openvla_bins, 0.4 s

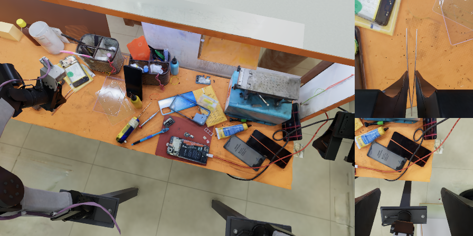R 372 63 447, 8 -24 97, 99 15 -4, 87. L -435 -72 728, 27 -27 92, 83 55 -8, 9. Camera 774, 0 -29 -96

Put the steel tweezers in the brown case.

128 128 128 128 128 128 255 87 107 136 131 125 124 0
